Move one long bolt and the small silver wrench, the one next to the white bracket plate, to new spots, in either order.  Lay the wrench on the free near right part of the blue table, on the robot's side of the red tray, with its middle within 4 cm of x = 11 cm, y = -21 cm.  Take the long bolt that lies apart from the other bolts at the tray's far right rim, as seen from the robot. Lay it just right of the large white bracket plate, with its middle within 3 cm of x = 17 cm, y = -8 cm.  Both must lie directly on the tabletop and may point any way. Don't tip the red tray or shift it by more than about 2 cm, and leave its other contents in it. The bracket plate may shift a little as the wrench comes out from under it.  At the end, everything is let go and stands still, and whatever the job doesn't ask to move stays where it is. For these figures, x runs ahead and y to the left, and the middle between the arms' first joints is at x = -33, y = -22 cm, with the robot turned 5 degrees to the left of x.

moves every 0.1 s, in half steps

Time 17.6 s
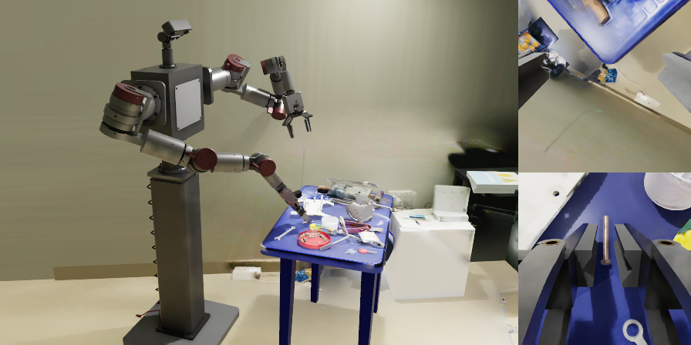C520 R550724696557579521535500406014e447642642 L550664795527596490415519451082e527627844

hold
hold
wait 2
R497486500
R496472498
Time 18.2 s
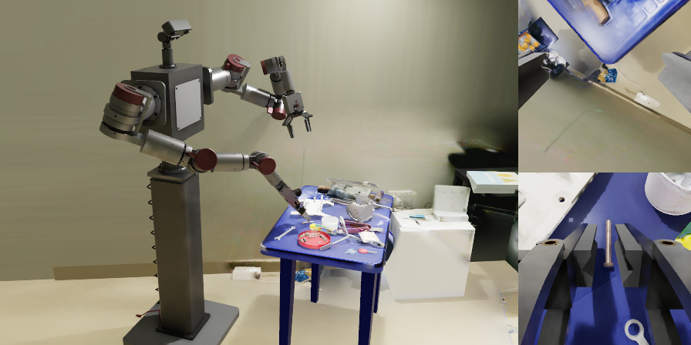C520 R550722697558579522535500406015e446643641 L550664795527596490415519451082e527627844

R491444492
R481428490
R476418486
R470414486
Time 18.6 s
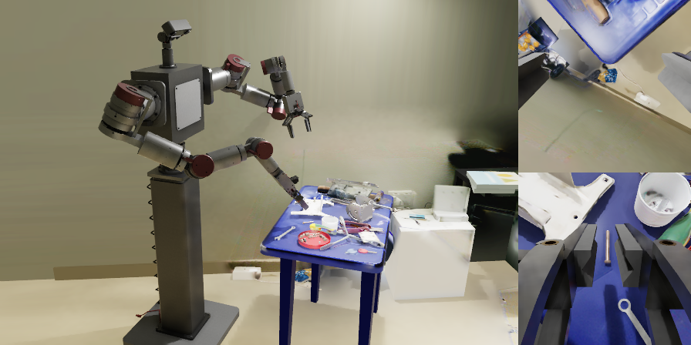C520 R546706695557579522535500406015e445646637 L550664795527596490415519451082e527627844

R477438488
R487462490
R493482495
R499494498
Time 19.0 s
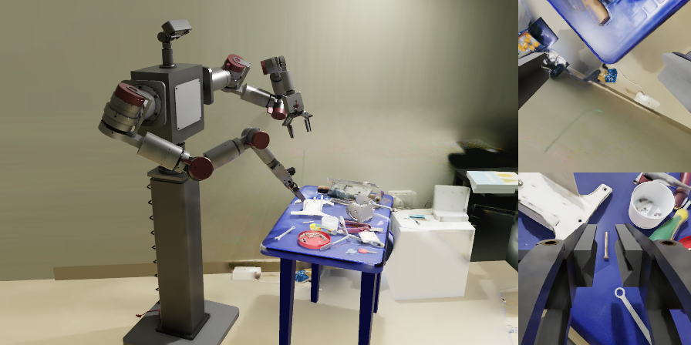C520 R543699694557579522535500406015e445647635 L550664795527596490415519451082e527627844

hold
hold
hold
hold
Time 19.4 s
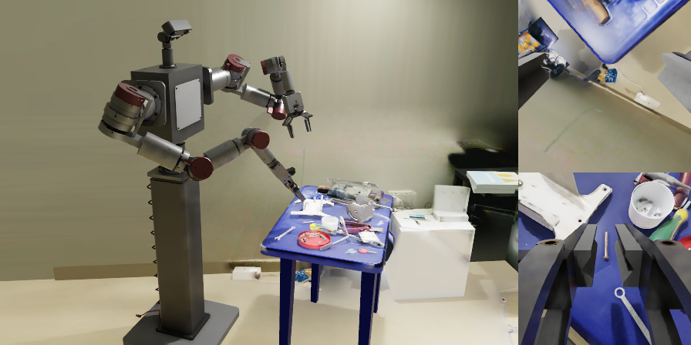C520 R543699694557579522535500406015e445647635 L550664795527596490415519451082e527627844

hold
hold
hold
hold
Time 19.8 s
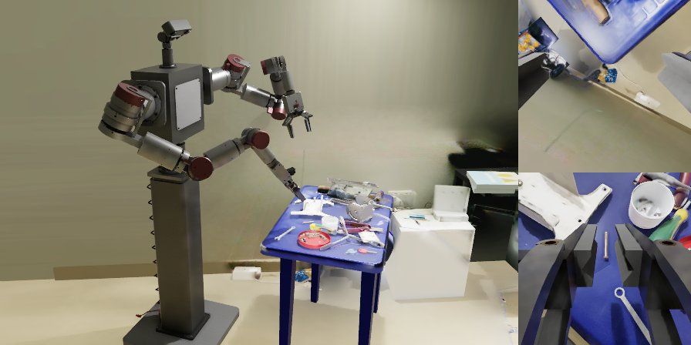C520 R543699694557579522535500406015e445647635 L550664795527596490415519451082e527627844

hold
hold
hold
hold
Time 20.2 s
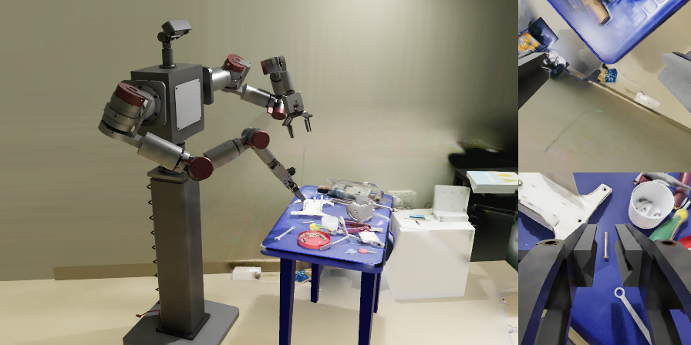C520 R543699694557579522535500406015e445647635 L550664795527596490415519451082e527627844

done
